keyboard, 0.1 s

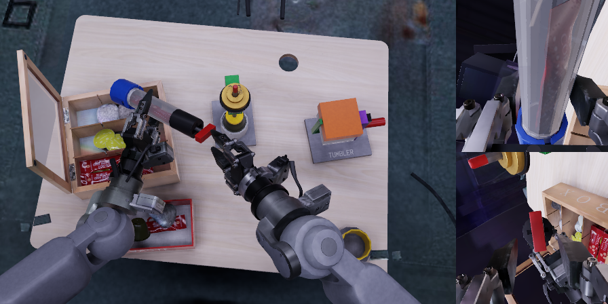R -26 928 297, -52 46 72, 2 85 -53, 42. L -155 999 415, 25 6 97, 32 94 -14, 40. Camera 1165, 0 96 29, 100 0 0

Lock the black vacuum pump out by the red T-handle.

R> a1 f2 x1 L> x40
